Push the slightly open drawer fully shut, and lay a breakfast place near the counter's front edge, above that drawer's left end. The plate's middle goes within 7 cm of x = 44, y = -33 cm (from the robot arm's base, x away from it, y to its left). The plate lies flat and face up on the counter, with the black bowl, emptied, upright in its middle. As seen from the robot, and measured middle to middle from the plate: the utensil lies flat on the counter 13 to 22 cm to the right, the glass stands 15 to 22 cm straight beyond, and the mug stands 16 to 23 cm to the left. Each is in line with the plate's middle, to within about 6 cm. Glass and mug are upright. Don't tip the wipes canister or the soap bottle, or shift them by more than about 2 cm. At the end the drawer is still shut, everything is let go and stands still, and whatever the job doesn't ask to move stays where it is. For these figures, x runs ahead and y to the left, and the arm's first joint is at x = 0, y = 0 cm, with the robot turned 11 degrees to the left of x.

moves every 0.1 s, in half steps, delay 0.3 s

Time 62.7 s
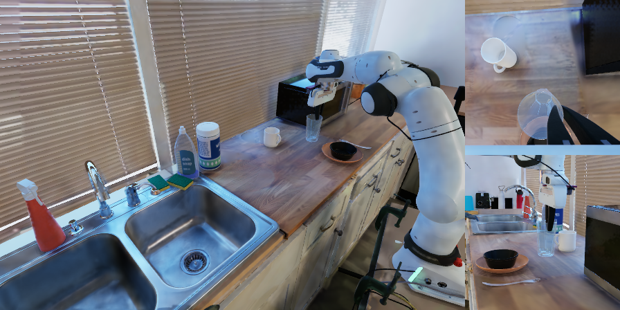C531 R608635559498600496573505568006e625561443

R490518507500496509495
R495508506500496509495
R496502509502496510495
R496502509502496510495
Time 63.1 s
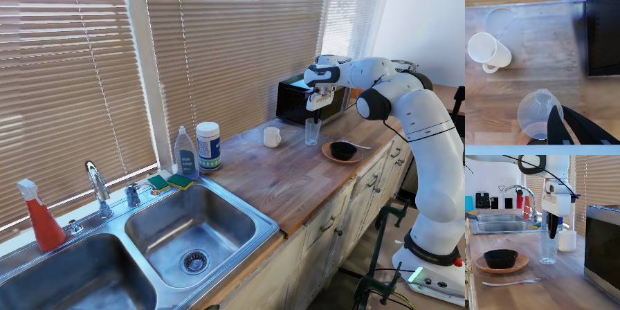C531 R607640560498600494572506569006e624564446

R496502509502498510534
R496502509503498508534
R498504505501498507524
R499508502500498504505
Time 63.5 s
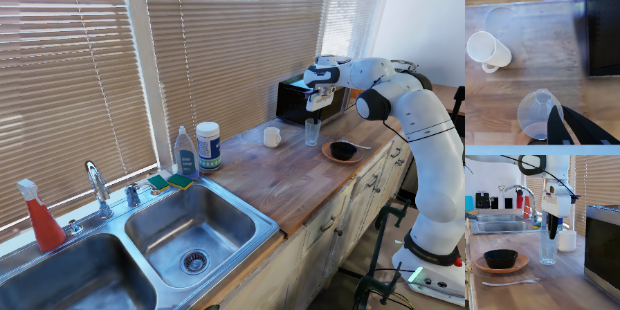C531 R607640560498600494572506569015e625565446

R499508497
R499508497
R497506497
R500506496
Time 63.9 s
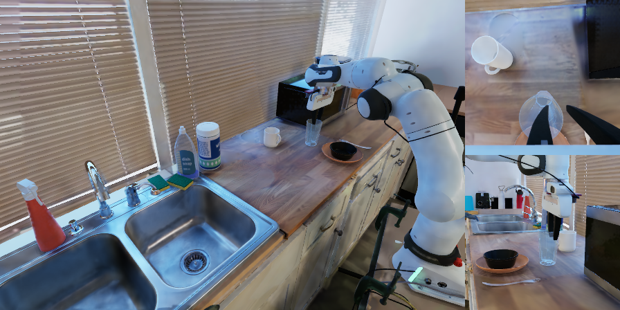C531 R607640561495600495571508570039e625565447

R502506496
R502504496
R502502496
hold
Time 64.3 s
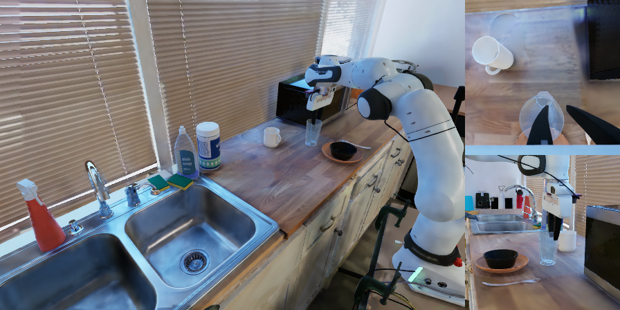C531 R606640561494600495571508570039e626565447

hold
hold
hold
hold
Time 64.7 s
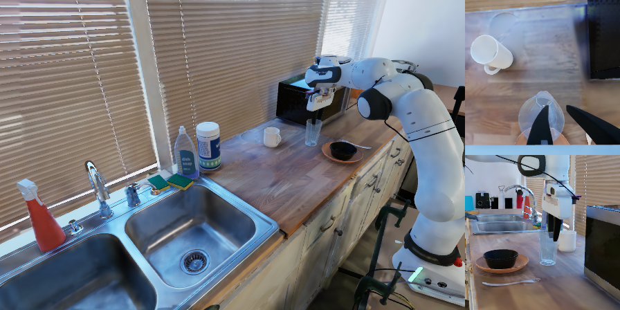C531 R606641561494600495571508570039e626564446

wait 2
R504474500
R506448501
R483426499502500501500
R462414496504500502500
R417440489507502503500
R381474482511504505500
R354506479515504506500
R344524477516504509500
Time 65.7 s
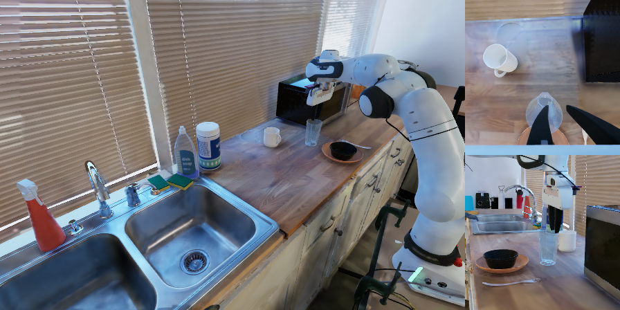C531 R602630561492600499570506571039e624562444

R347532476517504510500
R354530474518506513500
R374530479517506512500
R391532480513506510500
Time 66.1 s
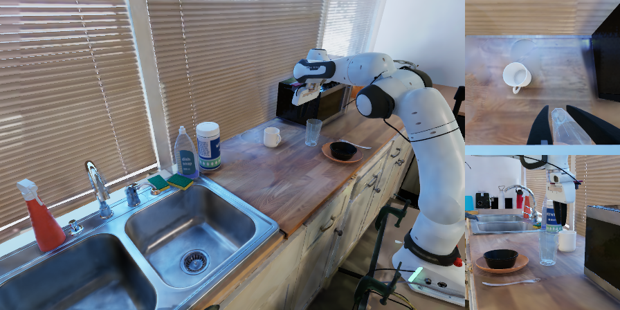C531 R578632559488599508569503572039e619560440

R426534489506506507500
R455536498502506505500
R481526504
R493520510
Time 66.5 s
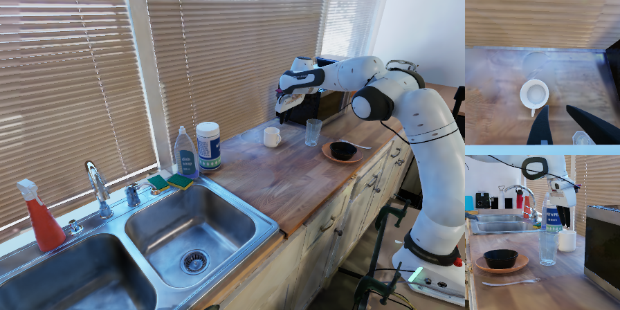C531 R559637556484597516570500572039e613560436

R495512511
R495508511
R493508510
R493508510
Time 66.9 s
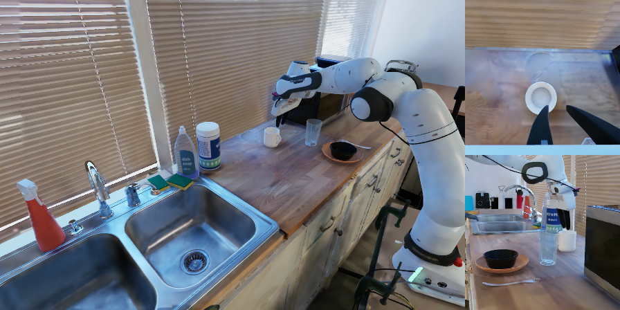C531 R557640555483597517570500571039e612560436

R496506509
R496502509
R496498509
R495496506
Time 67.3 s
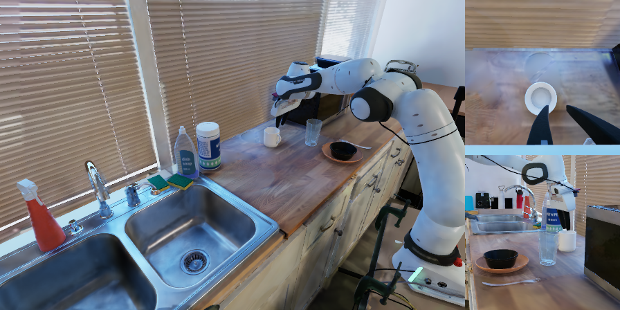C531 R557641555483597516571501570039e612561436

R497498503
hold
hold
R502500496
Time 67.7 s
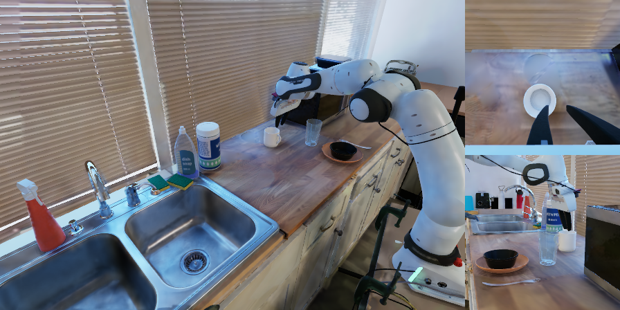C531 R556641557482597517572501570039e612562437

R502500495
R502498495
R502498495
R502498495
R502498496
R502498496
hold
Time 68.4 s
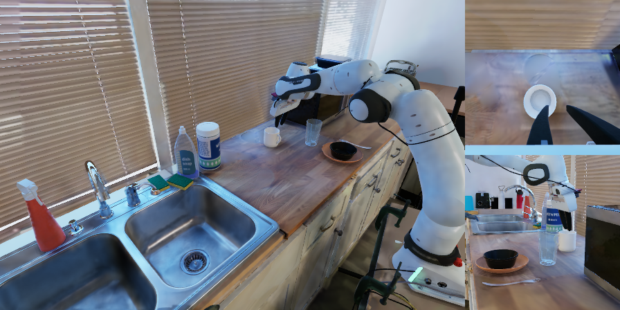C531 R556641557482597517572501570039e612562437

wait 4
R495512506
R490524513
R486538518
R483548523
R482556525
R482556525
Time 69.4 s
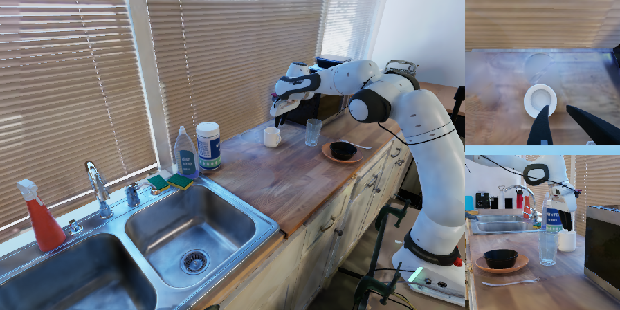C531 R556642557483597516571501570039e612563438

R484552526
R484546526
R485530524
R488518521505500502500
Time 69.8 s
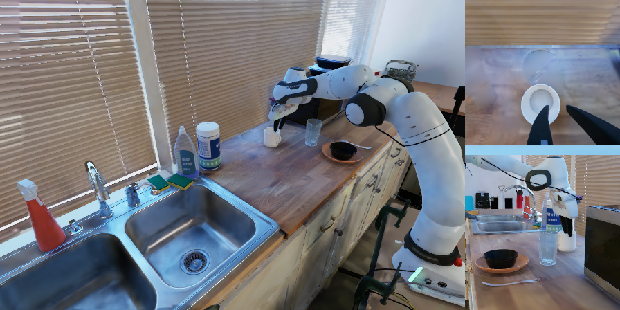C531 R555649557483598514571502570039e610567440

R490508517505500502490
R491504516505500502490
R492506514505500502487
R492506512505500502491
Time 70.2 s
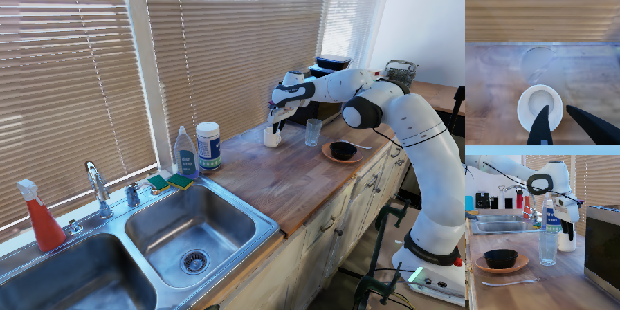C531 R554652558484598514571502570035e610569441

R494506513505500502475
R495508511504500502478
R497508507502500501493
R498508505502500501495
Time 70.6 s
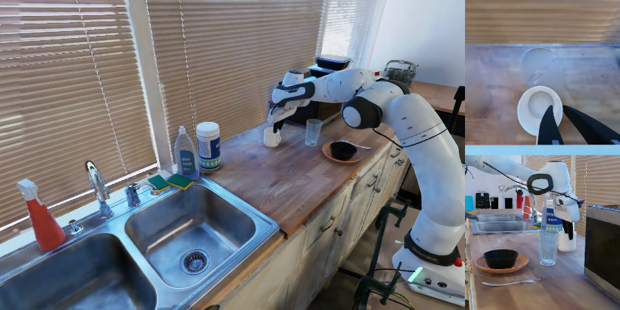C531 R554652559483597515571501570008e610569441

R498508505503500499495
R498508504503500499495
R503496497
R509484491
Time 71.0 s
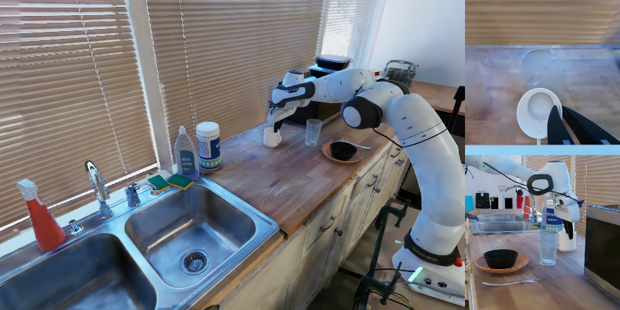C531 R553651560482597516571501570006e610569442

R514470482
R521454472
R527444464
R532436457
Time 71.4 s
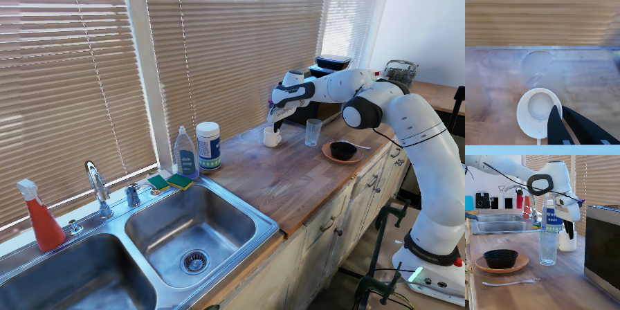C531 R553651560482597517571501570006e610569441

R529442458
R525454463
R522468466
R519476471
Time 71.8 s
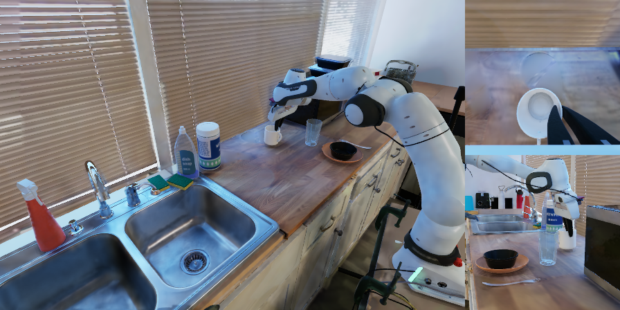C531 R555647559481597517572501570006e611566440

R518478473
R518478475
R516478479
R514482482
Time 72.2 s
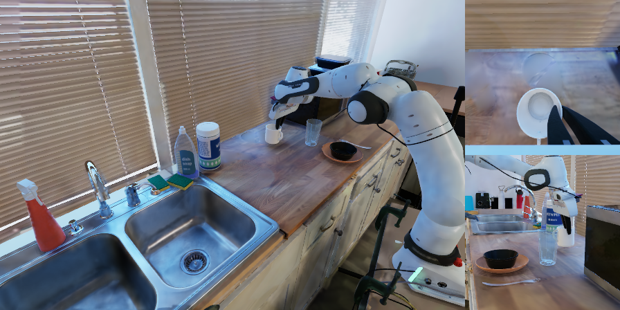C531 R555646558481597517572501570006e612563438

R510492487
R507500494
R503506499
R498506504
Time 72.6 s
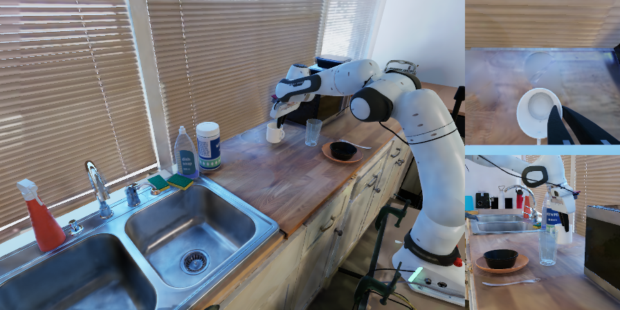C531 R557642555483597517571500570006e612561436

R498504505
R497502507
R497502507
R497502507
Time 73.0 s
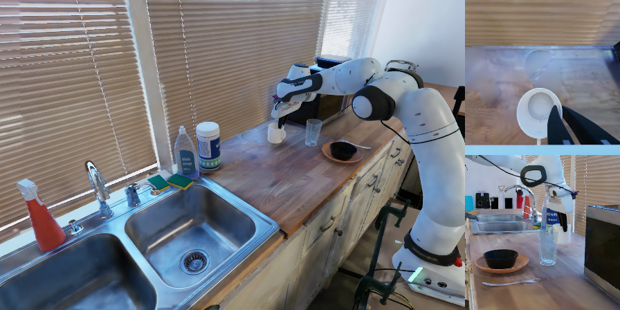C531 R558643554483597517572501570006e613560435

R497502507
R497502507
R497500507
R497502507
R497500507
R497502507
R498500505
R498500504
hold
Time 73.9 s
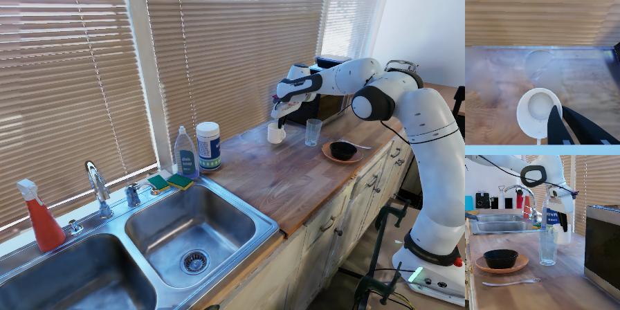C531 R557643554483597517571500570006e613560436

hold
hold
hold
R516500479
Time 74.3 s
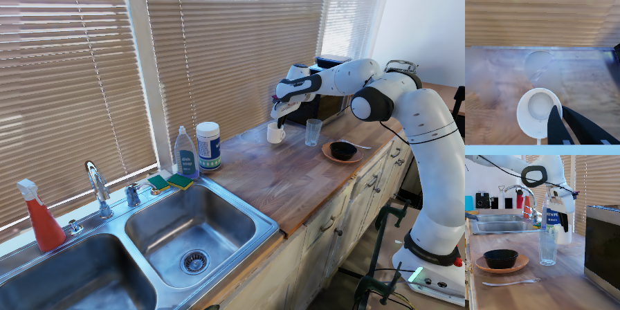C531 R557643555483597517571500570006e613560436

R530500461
R557502427
R578498393
R595494360
R603490338
R607490324
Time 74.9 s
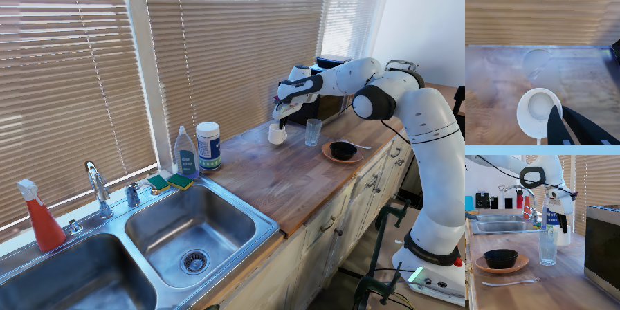C531 R562645553484597518572499569006e615556433

R609490319
R608494316
R607494318
R605496319498496504495
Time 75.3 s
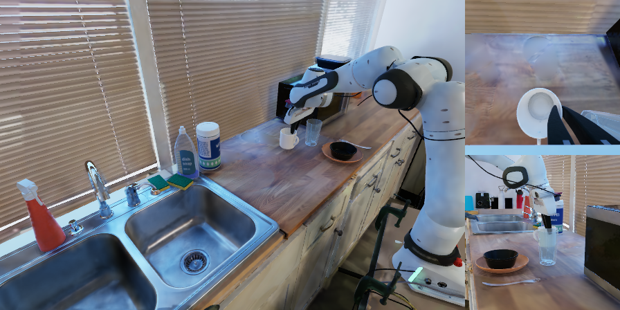C531 R576644537485597518572499569006e624544421

R601494322498496504495
R593496331499498506495
R586498341499500506495
R567510368501500507495
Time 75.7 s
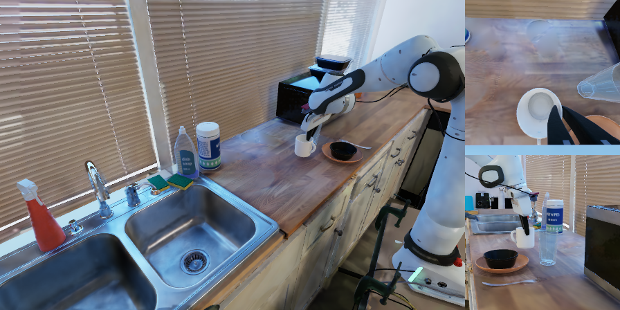C531 R592644518486598517571499570006e637534408

R552520392502502505495
R530530423
R515534447
R505534465
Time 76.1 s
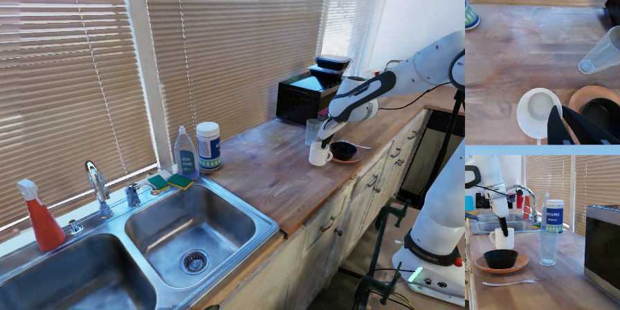C531 R603645501484597516571500571006e648530396

R501530474
R498522479
R497516481
R497510483
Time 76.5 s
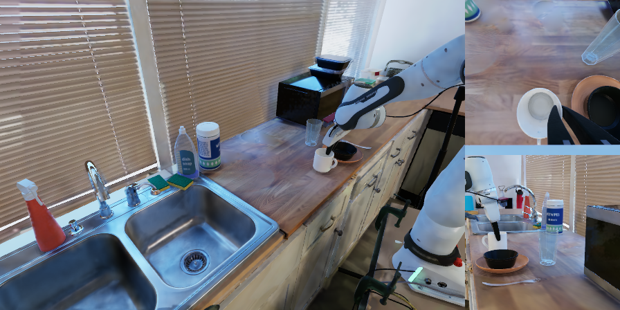C531 R605650497484597517571500570006e650530394

R497508483
R495508482500500504534
R495508482500500504534
R495508482498500504524
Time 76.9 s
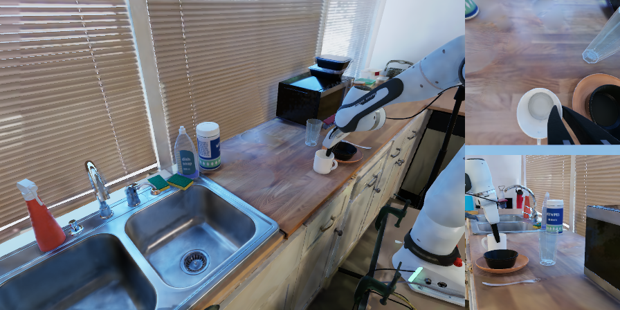C531 R605651497484597517571499570006e650530394

R498506484499500502505
R499502488
R501498492
R500496496
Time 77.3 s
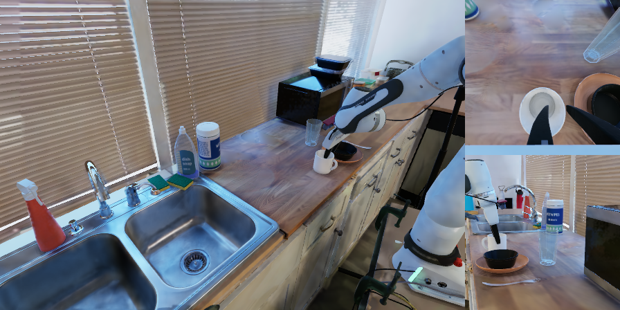C531 R605652496483597517572500570038e650530394

R501496498
hold
hold
hold
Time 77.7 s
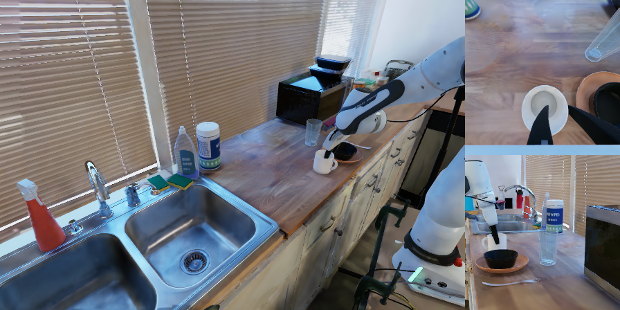C531 R605652495483597517572500570038e651530393

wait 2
R503480497
R507460494
R515428487
R522400481
R527380479
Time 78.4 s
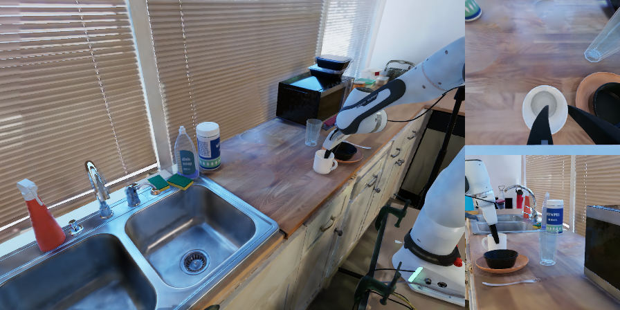C531 R604651495482597518571500570038e653530391

R528372477
R524386480
R523406482
R518442488498502495500
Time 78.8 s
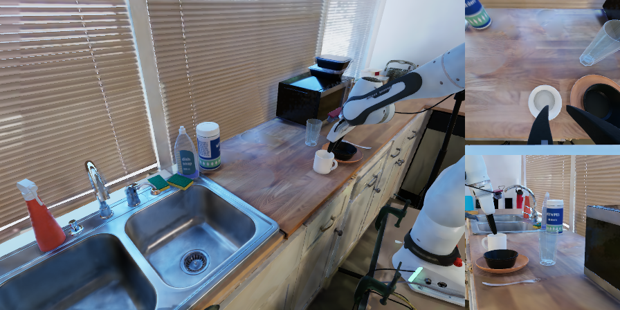C531 R606637492481597517570502571038e659530383

R515470496497504492500
R513488501497504492500
R511496505498504490500
R510496507498504490500
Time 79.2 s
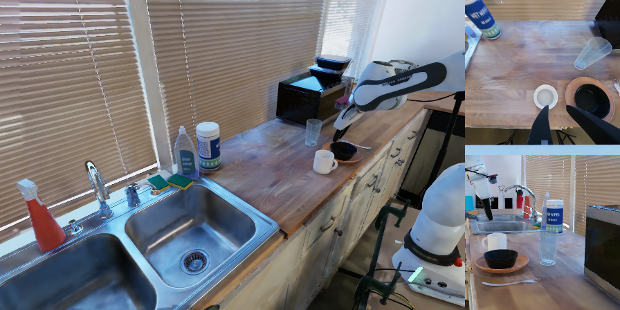C531 R608626489479596517570503571038e665531375

R510496507498504490500
R508496508499504493500
R505498509
R503500508
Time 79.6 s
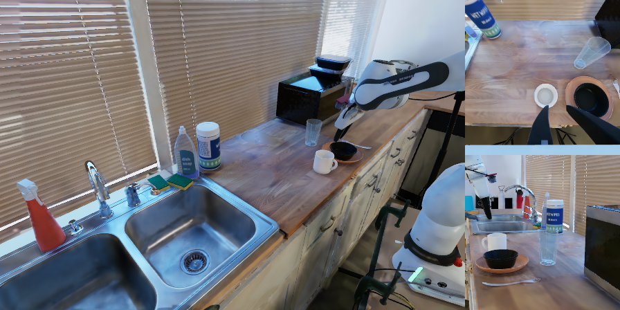C531 R609625489480597517571502571038e665531374

R499502506
R498502504
hold
hold
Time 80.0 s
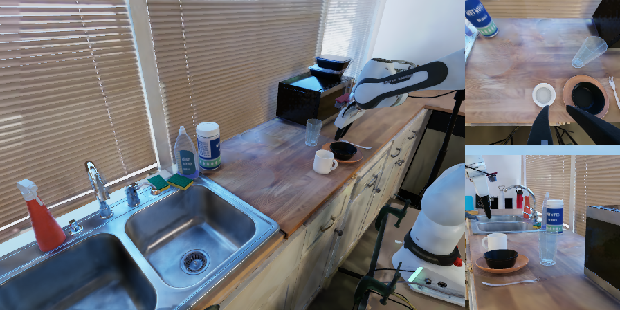C531 R609625490483597517572501570038e664531374

hold
hold
hold
hold
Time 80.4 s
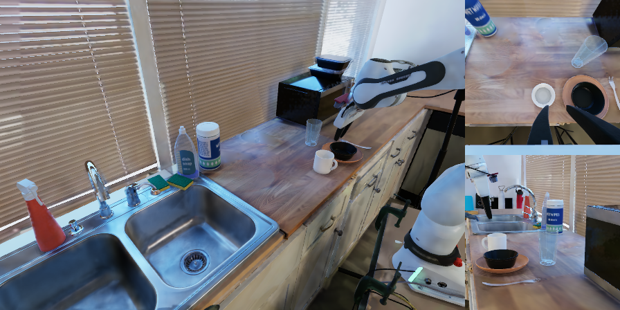C531 R609625490483597517572500570038e664531375

hold
hold
hold
hold
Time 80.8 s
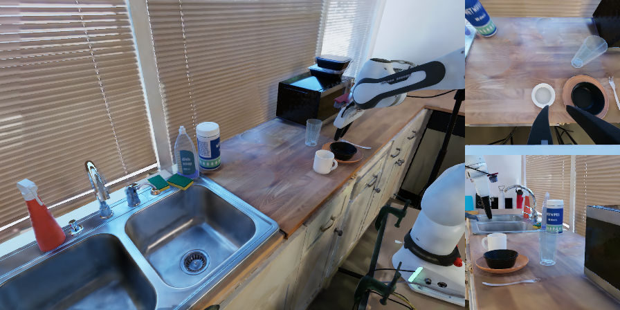C531 R609625490483597517572500570038e664531375

hold
hold
hold
hold
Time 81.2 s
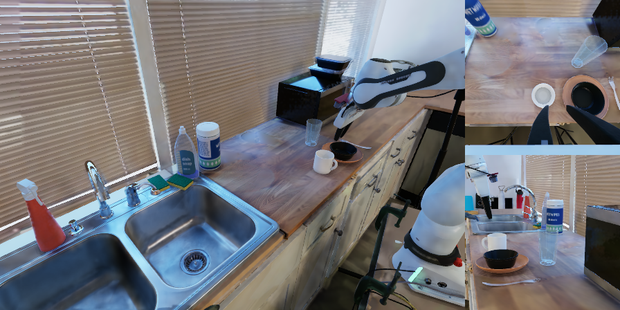C531 R609625490483597517572500570038e664531375

hold
hold
hold
hold
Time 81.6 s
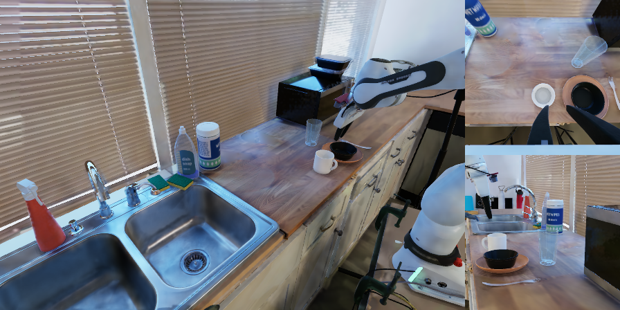C531 R609625490483597517572500570038e664531375

done
